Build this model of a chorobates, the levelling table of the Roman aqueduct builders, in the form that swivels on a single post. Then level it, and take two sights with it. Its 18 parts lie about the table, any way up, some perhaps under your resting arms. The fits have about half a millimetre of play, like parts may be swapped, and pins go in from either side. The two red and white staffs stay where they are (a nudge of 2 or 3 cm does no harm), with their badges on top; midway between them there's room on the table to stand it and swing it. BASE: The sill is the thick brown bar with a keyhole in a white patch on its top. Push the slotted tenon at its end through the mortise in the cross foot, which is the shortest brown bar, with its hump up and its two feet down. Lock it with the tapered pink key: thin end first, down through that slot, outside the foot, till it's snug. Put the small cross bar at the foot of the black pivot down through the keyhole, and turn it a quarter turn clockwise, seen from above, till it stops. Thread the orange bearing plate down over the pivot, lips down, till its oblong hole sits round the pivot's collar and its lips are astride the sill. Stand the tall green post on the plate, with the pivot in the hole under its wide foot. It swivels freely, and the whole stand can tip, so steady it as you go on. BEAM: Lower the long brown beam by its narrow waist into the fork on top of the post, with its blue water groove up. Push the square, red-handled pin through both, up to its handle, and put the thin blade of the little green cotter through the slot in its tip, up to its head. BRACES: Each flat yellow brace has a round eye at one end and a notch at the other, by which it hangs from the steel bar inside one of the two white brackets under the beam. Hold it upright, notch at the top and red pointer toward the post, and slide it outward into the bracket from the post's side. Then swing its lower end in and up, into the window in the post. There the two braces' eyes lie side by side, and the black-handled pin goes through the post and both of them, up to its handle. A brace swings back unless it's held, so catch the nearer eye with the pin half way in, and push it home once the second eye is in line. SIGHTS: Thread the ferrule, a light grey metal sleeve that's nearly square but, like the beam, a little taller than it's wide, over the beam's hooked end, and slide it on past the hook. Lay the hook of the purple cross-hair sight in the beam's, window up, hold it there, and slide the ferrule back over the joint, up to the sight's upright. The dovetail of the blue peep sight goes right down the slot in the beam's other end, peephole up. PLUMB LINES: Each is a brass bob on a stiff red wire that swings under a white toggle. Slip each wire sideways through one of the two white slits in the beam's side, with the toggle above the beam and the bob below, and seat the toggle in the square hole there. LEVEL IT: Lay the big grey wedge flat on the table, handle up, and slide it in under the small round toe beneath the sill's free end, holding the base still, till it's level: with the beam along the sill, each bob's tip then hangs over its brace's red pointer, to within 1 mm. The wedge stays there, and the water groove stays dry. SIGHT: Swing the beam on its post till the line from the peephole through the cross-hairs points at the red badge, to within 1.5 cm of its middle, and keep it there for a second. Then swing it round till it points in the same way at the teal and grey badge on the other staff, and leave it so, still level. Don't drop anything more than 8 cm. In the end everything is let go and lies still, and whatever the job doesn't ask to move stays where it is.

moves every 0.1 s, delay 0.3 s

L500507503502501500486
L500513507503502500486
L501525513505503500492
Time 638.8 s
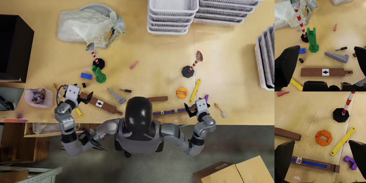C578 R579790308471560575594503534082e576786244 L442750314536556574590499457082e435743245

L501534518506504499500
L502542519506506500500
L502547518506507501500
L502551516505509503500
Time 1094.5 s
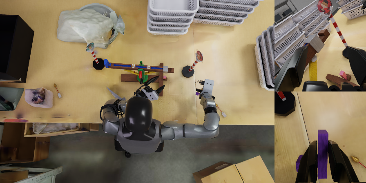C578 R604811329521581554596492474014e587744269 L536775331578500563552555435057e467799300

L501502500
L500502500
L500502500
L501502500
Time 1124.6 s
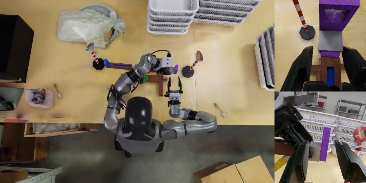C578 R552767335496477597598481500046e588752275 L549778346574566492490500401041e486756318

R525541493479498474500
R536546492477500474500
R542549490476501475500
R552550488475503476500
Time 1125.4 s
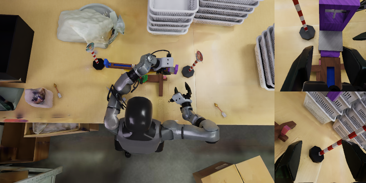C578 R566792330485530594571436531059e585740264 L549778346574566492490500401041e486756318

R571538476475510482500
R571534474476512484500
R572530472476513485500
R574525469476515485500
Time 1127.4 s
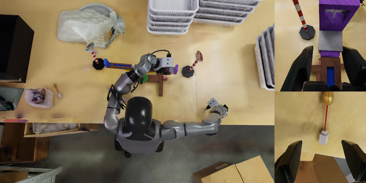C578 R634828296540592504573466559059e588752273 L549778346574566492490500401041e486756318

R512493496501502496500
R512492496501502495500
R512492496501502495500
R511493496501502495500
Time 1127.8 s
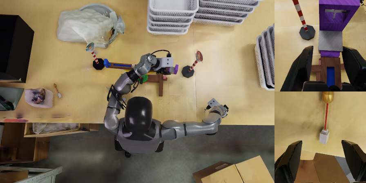C578 R634828295540592503574466558059e588753273 L549778346574566492490500401041e486756318

R512492496501502495500
R512492496501502495500
R512492496501503496500
R512493496501503496500
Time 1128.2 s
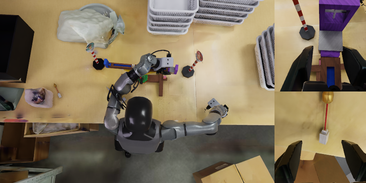C578 R634828296540592503574466558059e588753273 L549778346574566492490500401041e486756318

R512492496501503495500
R511493496501502495500
R511493496501502496500
R512492496501502495500
R512492496501502495500
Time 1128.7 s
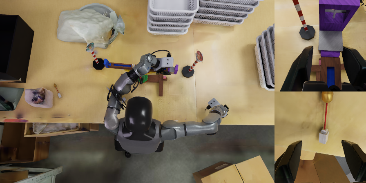C578 R634828295540592503574466558059e588753273 L549778346574566492490500401041e486756318

R512492495501502495500
R512492496501502495500
R512492496501502496500
R518497493502504493471
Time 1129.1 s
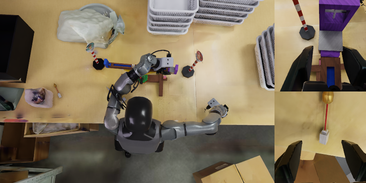C578 R634828296540592503574466558059e588753273 L549778346574566492490500401041e486756318

R523501492502505491471
R527504491502505490482
R526504492502504491500
R524502492501503492500
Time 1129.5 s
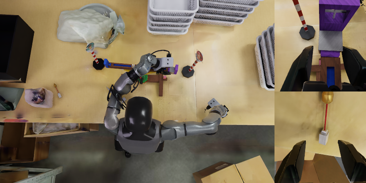C578 R634829295541591503574465558041e588754273 L549778346574566492490500401041e486756318

R522500494501503493500
R519498494501502494500
R517496493501502495500
R516492493501502495500
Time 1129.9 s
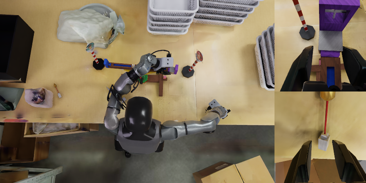C578 R638834295544590504573462556030e588759275 L549778346574566492490500401041e486756318

R513492494500502495500
R513492494500502495500
R513492493500502495500
R513491494500502495500
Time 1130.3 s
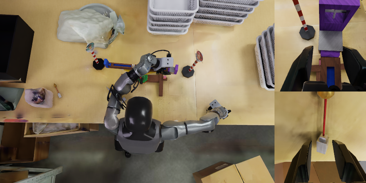C578 R640835295545589504573461556030e588762276 L549778346574566492490500401041e486756318

R512491494500502495500
R512491494500502495500
R512491494500502495500
R513491494500502495500
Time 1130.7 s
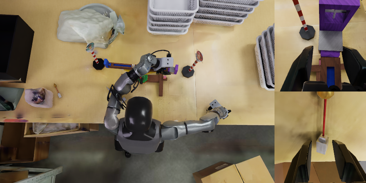C578 R640835295545589504573461556030e588762276 L549778346574566492490500401041e486756318

R513491494500502495500
R513491494500502495500
R512491494500502495500
R512491494500502495500
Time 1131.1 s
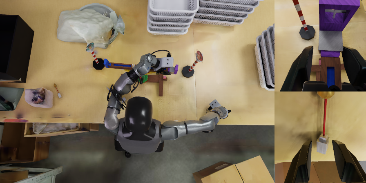C578 R640835295545589504573461556030e588762276 L549778346574566492490500401041e486756318

R510493495500502496500
R510493495500501496500
R510493495500501496500
R508494496500501496500
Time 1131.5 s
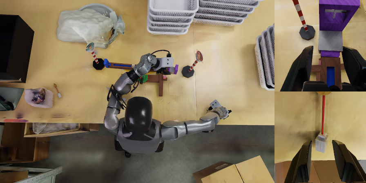C578 R640835295545589503573461555030e588762276 L549778346574566492490500401041e486756318

R509493495500501496500
R509494495500502496500
R509493496500501497500
R509493495500501496500
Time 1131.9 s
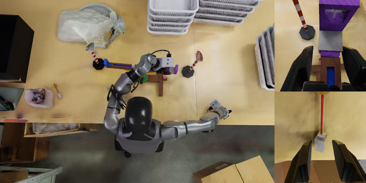C578 R640835295546589504573460555030e588762276 L549778346574566492490500401041e486756318

R508494496500501497500
R508494495500501496500
R510492495500502496500
R509493495500502496500
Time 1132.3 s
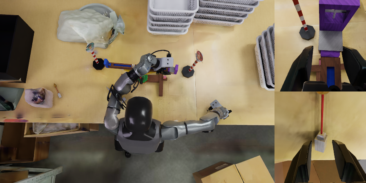C578 R640835295545589504573460555030e588762276 L549778346574566492490500401041e486756318

R510493495500502496500
R509493495500502496500
R509493495500501496500
R509493496500501497500
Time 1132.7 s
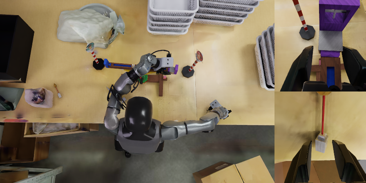C578 R640835295546589504573460555030e588762276 L549778346574566492490500401041e486756318

R509493496500501497500
R510492495500502496494
R509494496500501497494
R509494495500501497488
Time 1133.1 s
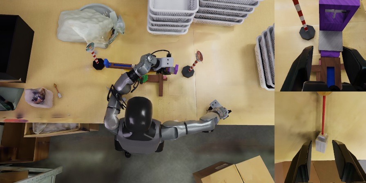C578 R640835295546589504573460555030e588762276 L549778346574566492490500401041e486756318

R509493496500501496488
R508494495500501496489
R508494495500502496491
R508494495500501497494
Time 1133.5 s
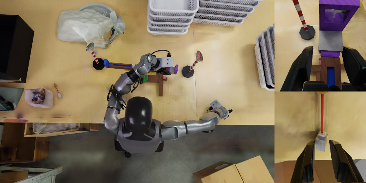C578 R641835295546589504573460555018e588762276 L549778346574566492490500401041e486756318

R508494495500501497495
R508494495500501497504
R508494495500502497500
R508494495500502497500
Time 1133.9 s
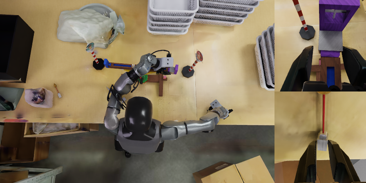C578 R641835295546589504573460555016e588762276 L549778346574566492490500401041e486756318

R508494495500502497500
R508494495500501497500
R508494495500501497500
R507495495
R507494496500501497500
R507494496500501497500
R507494496500501497500
R507494496500501497500
R507494496500501497500
R506496497
R505497497
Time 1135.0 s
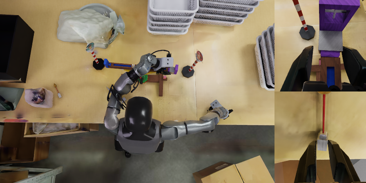C578 R641834294546589504573459555016e588762276 L549778346574566492490500401041e486756318

R505497497
R503498498
R503498498
R504498498
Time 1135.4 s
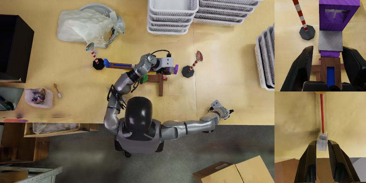C578 R642834294547588504573459555016e588762276 L549778346574566492490500401041e486756318

R504498498
R504497498
R502498498
R502499498
R502498498
R504497498
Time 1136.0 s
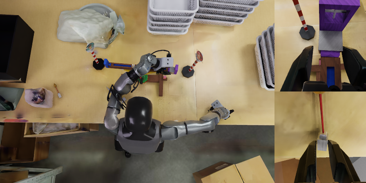C578 R642833294548588504573458554016e588762276 L549778346574566492490500401041e486756318

R504498498
R504497498
R503498498
R502498498
R503498498
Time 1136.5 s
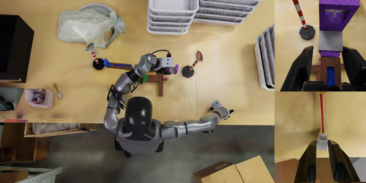C578 R642833294547588504573458555016e588762276 L549778346574566492490500401041e486756318

R503498498
R504497498
R504497498
R502496497500503499500
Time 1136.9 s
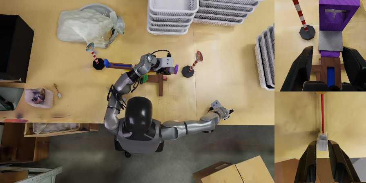C578 R642834294547588504573459555016e588762276 L549778346574566492490500401041e486756318

R500494496500506499500
R496494493500513499500
R494494491500518499500
R492495491500521499500
R492495491500521499500
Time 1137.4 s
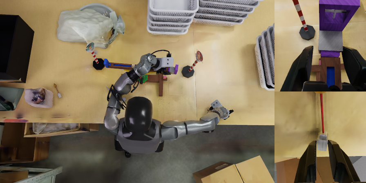C578 R641833294547588502575459552016e588761276 L549778346574566492490500401041e486756318

R494496492499516498500
R493499494499514499500
R492500496500514499500
R493499497500515499500
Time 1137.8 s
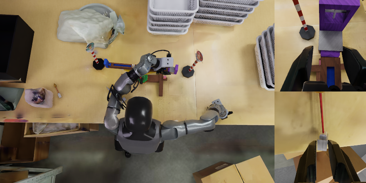C578 R638831291547588490585458533016e588760277 L549778346574566492490500401041e486756318

R494498496500514498500
R495498497500513498500
R495498497500512499500
R496499499500511499500
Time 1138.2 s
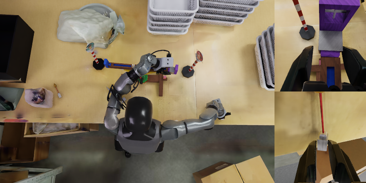C578 R635832289544588482589459519016e587761279 L549778346574566492490500401041e486756318

R498499499500508499500
R498499499500507499500
R498498499501507499500
R496499500501507499500
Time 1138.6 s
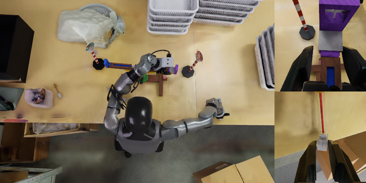C578 R633832288542587476591458507016e587762281 L549778346574566492490500401041e486756318

R497499501500507499500
R497499501500507499500
R498498500500508499500
R499498499500506499500
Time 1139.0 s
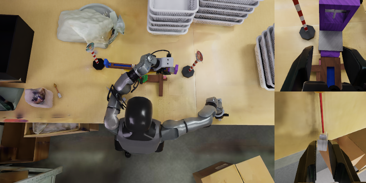C578 R631832288540588473591458499016e586763283 L549778346574566492490500401041e486756318

R498499500500505499500
R498500500500506499500
R497501501500506499500
R497500501500507498500
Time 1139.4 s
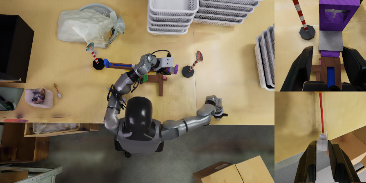C578 R630832288538587470591458492016e585764285 L549778346574566492490500401041e486756318

R497500501500507499500
R499499501500505499500
R501498500
R503497498
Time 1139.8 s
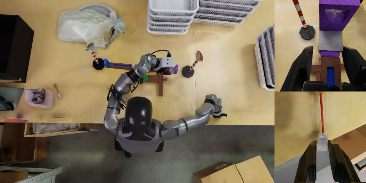C578 R629833288536587467590458486016e584766286 L549778346574566492490500401041e486756318

R503498499
R503498499
R503498499
R503498499
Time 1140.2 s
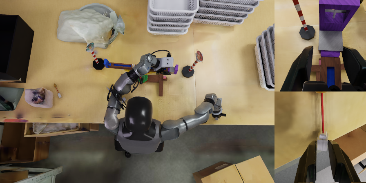C578 R628833288534588466589458482016e584767287 L549778346574566492490500401041e486756318

R503498499
R503498499
R503498499
R503498499
R503498499
R502498500
R502498500
R501499500
hold
R502499500
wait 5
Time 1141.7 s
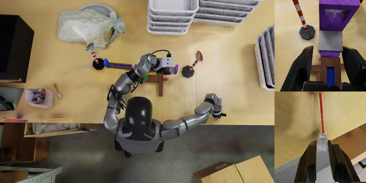C578 R628833288534587466589458482016e584767287 L549778346574566492490500401041e486756318

hold
R500500500500500500525
R500500500500500500525
R499500500500500500516
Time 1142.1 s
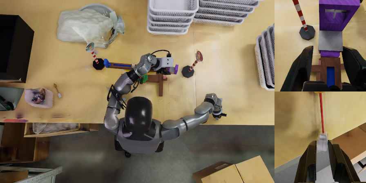C578 R629832288535587466589458482016e583767287 L549778346574566492490500401041e486756318

hold
hold
hold
hold
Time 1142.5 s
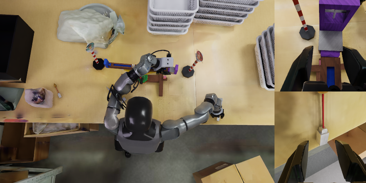C578 R629832288535587466589457483039e583767287 L549778346574566492490500401041e486756318

hold
hold
hold
hold
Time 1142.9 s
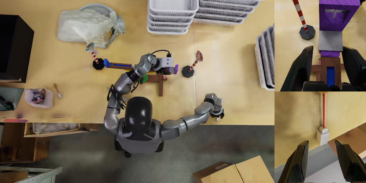C578 R629832288535587466589457483039e584767287 L549778346574566492490500401041e486756318

R499492501500500500510
R498485502500500500510
R498486500502503500506
R497493496503506500500
R500496487506513500500
R500498482509518500500
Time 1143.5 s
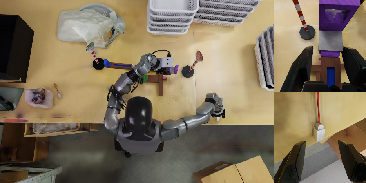C578 R629829288536587466588457482048e585764286 L549778346574566492490500401041e486756318

R501499480512519499500
R501499481515518499500
R498502490515511500500
R499501496513507499500
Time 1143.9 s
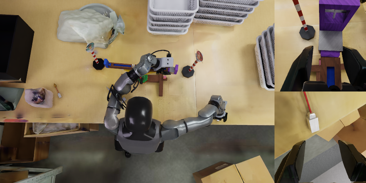C578 R629827282531589466583457465049e586761282 L549778346574566492490500401041e486756318

R497504503512502500500
R498503502512501499500
R499502502512500499500
R498503503512500499500
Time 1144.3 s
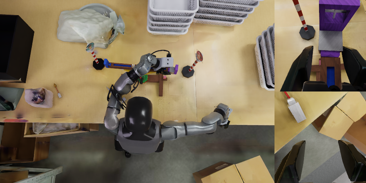C578 R630826276528592474576462447049e589756274 L549778346574566492490500401041e486756318

R499502502512499498500
R499501506513499497500
R500498520518497496500
R501497532521496497500
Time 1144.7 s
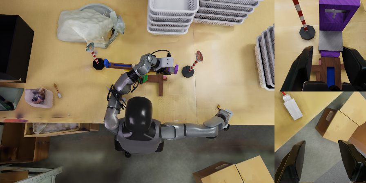C578 R630827271529594482574465443049e589751268 L549778346574566492490500401041e486756318

R500497534521495497500
R501498529519495497500
R501498519520494497500
R501499514522494496500
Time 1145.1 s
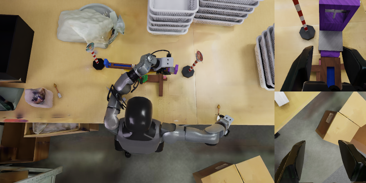C578 R630827268533594492574469440049e588749260 L549778346574566492490500401041e486756318

R502498511524490494500e492511455
R501498516527485493500e490518454
R501499514526480494500
R500497518524475494500
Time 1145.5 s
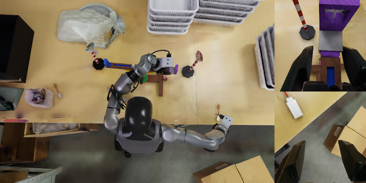C578 R630827272536592514576480438049e587749253 L549778346574566492490500401041e486756318

R499500512518478497500
R499500508513481498500
R499500505509485499500
R499501502506489500500
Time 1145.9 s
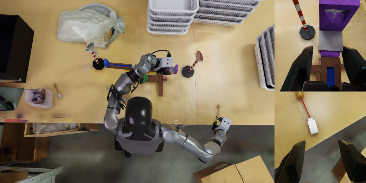C578 R629827280533580551588495452049e584756241 L549778346574566492490500401041e486756318

R499501501504492500500
R500501499503494501500
R500501498502495501500
R500500498502496500500
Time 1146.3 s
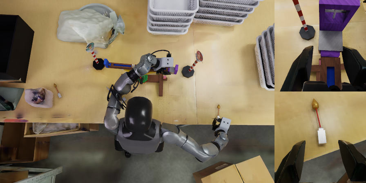C578 R628827285522572566595499469049e584763241 L549778346574566492490500401041e486756318

R500500496
R500500495
R500499495
R500499496
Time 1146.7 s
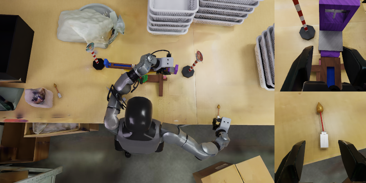C578 R628828286517570569597501476049e584766243 L549778346574566492490500401041e486756318

R500499496
R500500496
R500500496
R500499496
R500499495
R500499496
R500499496
R500499496
R500499496
R502506497500501500489
R504514498500500500489
R505517497499500500494
